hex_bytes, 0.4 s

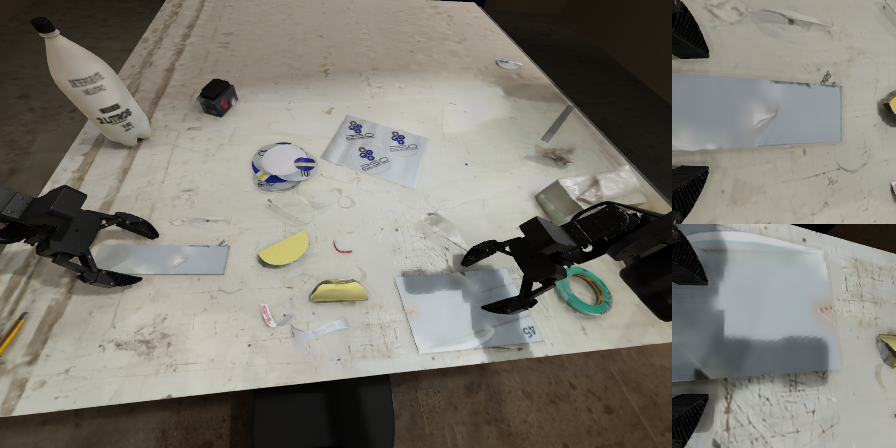R 334 506 143, -49 86 -15, -11 11 99, 93. L -380 511 194, 50 87 2, 3 0 -100, 92. Camera 520, 5 86 50, 100 -6 0

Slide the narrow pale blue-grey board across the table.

7E58028348008008001F07E48038278008008001EF
